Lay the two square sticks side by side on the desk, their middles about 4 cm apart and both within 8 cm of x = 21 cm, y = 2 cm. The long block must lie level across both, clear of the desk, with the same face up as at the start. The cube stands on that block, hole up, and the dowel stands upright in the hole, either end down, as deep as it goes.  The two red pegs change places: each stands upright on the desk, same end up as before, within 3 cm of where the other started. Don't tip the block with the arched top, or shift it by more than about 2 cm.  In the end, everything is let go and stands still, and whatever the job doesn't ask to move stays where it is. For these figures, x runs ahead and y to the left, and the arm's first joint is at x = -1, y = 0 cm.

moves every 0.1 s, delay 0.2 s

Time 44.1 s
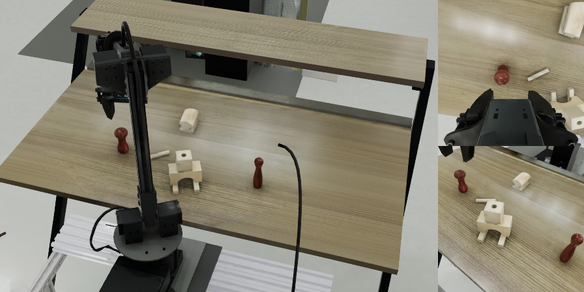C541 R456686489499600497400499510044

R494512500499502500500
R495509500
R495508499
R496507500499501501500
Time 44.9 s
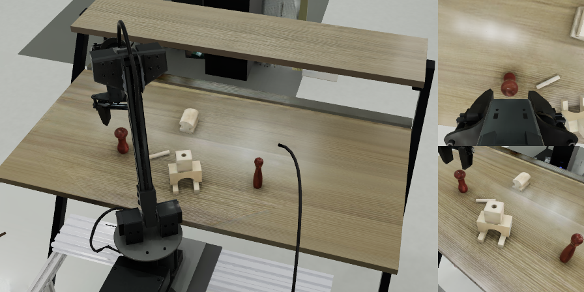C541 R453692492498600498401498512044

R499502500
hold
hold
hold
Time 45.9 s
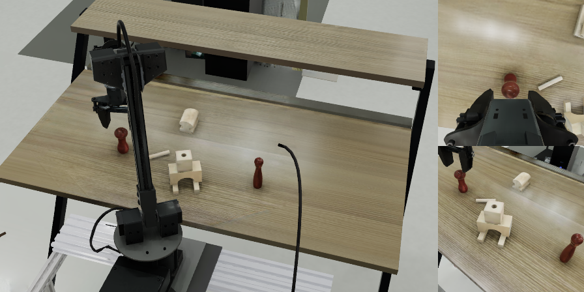C541 R453694492497600498401498512044

R501511498
R501506498
R501505499
R501506500
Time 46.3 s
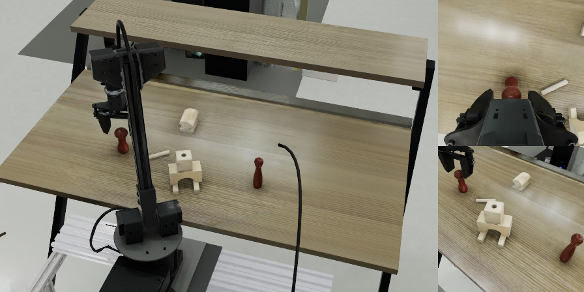C541 R452698491497600498401497513044

R502508499
R502508500500501499500
R502505500
R502503499500500500469
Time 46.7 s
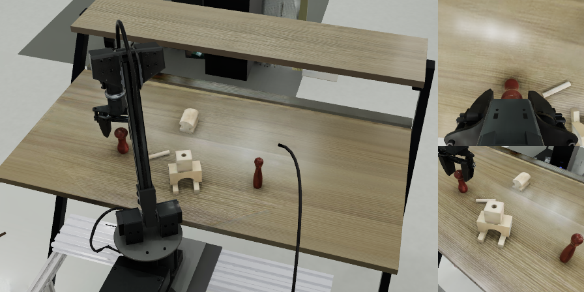C541 R452700492497600499401497513044

R501501499500500500469
R502500499500500499482
R502500499500500499487
R501500500500501500487
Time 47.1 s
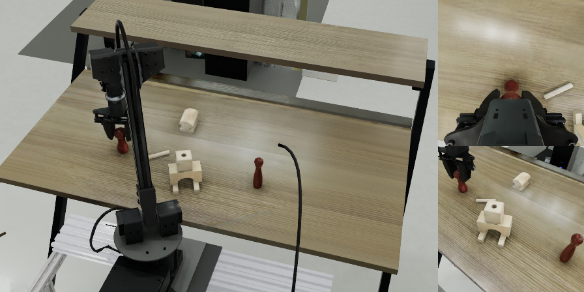C541 R452701492497600499401497513027

R501500499499501500487
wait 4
R505481503502501499490
R508463507505503499490
R520471502503506500490
R531487495501508500490
R528497493499507499490
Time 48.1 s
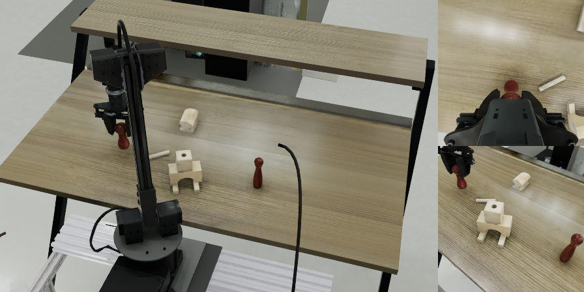C541 R454695491497600499401497516027

R530498495500508499490
R535497497501510500490
R538497498502513500490
R539499496502515501490
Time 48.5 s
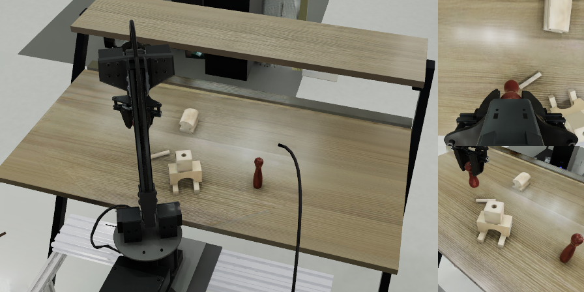C541 R467693489497600499405497530027

R539500495501516502490
R532500496501514501490
R530504496500511500490
R527506495499509501490
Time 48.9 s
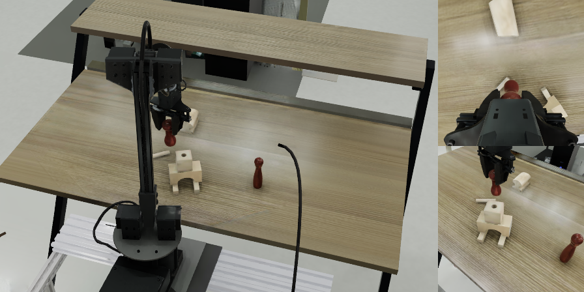C541 R482694487497600500412497548027

R525507495499509501490
R521507496499507500490
R513505497499504500490
R509505499
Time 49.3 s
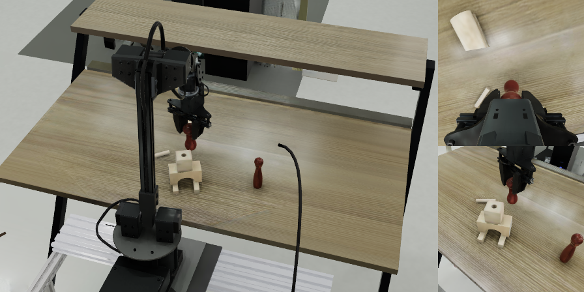C541 R491695485497600500418497557027

R508507500500502500490
R508507499
R507506498
R506506499501501500490
